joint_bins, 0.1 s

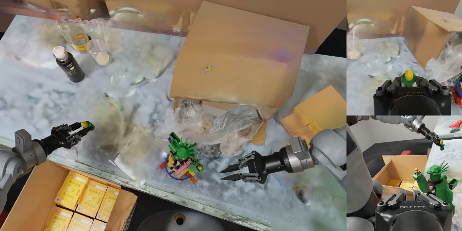R joints 8 1 -52 124 65 -20 -63, 255 -116 343, -12 87 -48, 98 1 -22, 17. L joints -29 10 87 -105 -75 17 34, 462 332 237, 58 -61 -54, -61 -77 21, 32. Camera 151 36 1158, 34 -1 -94, -4 -100 0

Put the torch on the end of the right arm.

128 128 128 128 128 128 128 46 128 128 127 126 129 128 129 0
